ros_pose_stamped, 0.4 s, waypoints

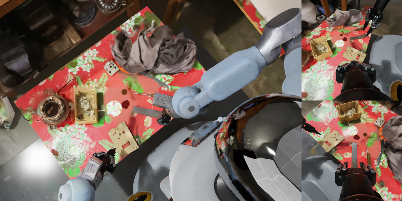R 264 -33 42, 20 18 -96, 63 -77 -1, 51. L 262 185 50, 22 -53 -82, -93 -38 0, 0. Camera 113 129 1287, 17 -13 -98, -62 -78 0
right_pose: {position: {x: 0.2639, y: -0.0330, z: 0.0423}, orientation: {x: -0.933, y: -0.333, z: -0.125, w: 0.050}}
right_gripper: {position: 0.0512}
left_pose: {position: {x: 0.2617, y: 0.1849, z: 0.0497}, orientation: {x: 0.790, y: -0.533, z: 0.251, w: 0.167}}
left_gripper: {position: 0.0000}

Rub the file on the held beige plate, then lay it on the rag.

right_pose: {position: {x: 0.2677, y: -0.0323, z: 0.0416}, orientation: {x: -0.932, y: -0.337, z: -0.127, w: 0.046}}
right_gripper: {position: 0.0504}
left_pose: {position: {x: 0.2619, y: 0.1836, z: 0.0484}, orientation: {x: 0.789, y: -0.536, z: 0.249, w: 0.168}}
